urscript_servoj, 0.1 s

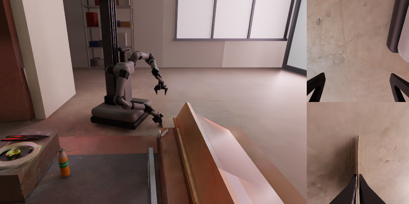R joints -2 32 -52 -101 -73 9 -47, 372 0 22, 32 27 -91, 67 60 42, 4. L joints -55 74 -74 -141 -6 58 -58, 307 190 275, 0 1 -100, -100 -2 0, 89. Camera 917 -1715 915, -32 88 -34, 94 34 0
servoj([-0.0427, 0.5629, -0.8999, -1.7692, -1.2822, 0.1493, -0.8207]) # right
rq_move(245) # right
servoj([-0.9525, 1.2941, -1.2871, -2.4624, -0.1007, 1.0081, -1.0069]) # left
rq_move(2) # left

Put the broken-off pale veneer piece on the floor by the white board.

servoj([-0.0443, 0.5706, -0.9018, -1.7848, -1.2792, 0.1564, -0.8299]) # right
rq_move(163) # right
rq_move(0) # left
